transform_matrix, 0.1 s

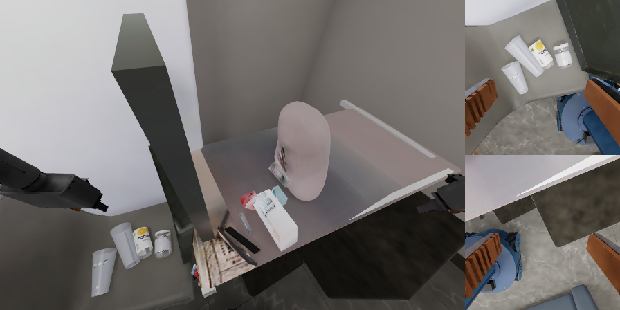R 489 -487 453, 12 0 -99, 0 -100 0, 68. L 517 399 386, 9 -1 -100, -2 -100 1, 68. Base. Head 0 48. Camera 332 2 813, 67 0 -74, 0 -100 0
right matrix: 0.993 0.000 0.118 0.489 0.000 -1.000 0.001 -0.487 0.118 -0.001 -0.993 0.453; gripper: 0.068
left matrix: 0.996 -0.020 0.091 0.517 -0.020 -1.000 -0.008 0.399 0.091 0.006 -0.996 0.386; gripper: 0.068
base: 0.000 0.000 0.000
head: 0.000 0.837

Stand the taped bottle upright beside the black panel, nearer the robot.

left matrix: 0.996 -0.020 0.092 0.517 -0.019 -1.000 -0.008 0.398 0.092 0.006 -0.996 0.386
base: 0.010 -0.002 -0.009
